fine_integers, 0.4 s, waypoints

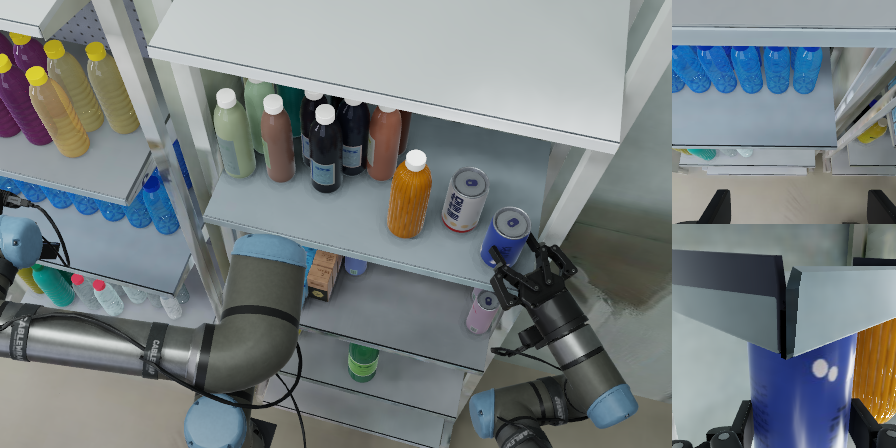R 365 -165 503, 73 67 14, -68 74 0, 64. L 190 670 410, 49 -1 -87, 1 -100 1, 88. Camera -245 -25 1505, 49 13 -86, 26 -96 0
36533,-16478,50299,-5328,13553,6082,6361,19047,66989,41036,30270,182,7979,8752

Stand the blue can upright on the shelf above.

36598,-16468,49747,-5322,13544,6084,2367,19057,66973,41050,30277,180,7979,8756
